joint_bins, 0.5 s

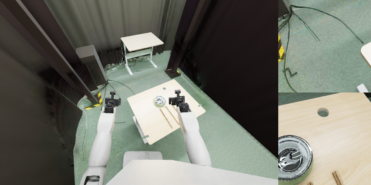R joints 6 -8 0 98 1 -40 1, 600 -281 285, 80 -7 -60, 3 -99 15, 89. L joints -7 8 1 -98 -1 39 0, 590 295 274, 79 10 -61, 0 -99 -15, 90. Torso joints -135. Base. Camera 159 59 999, 57 0 -82, 0 -100 1

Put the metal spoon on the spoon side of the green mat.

128 128 128 128 128 128 128 253 128 128 128 128 128 128 128 253 128 138 117 138
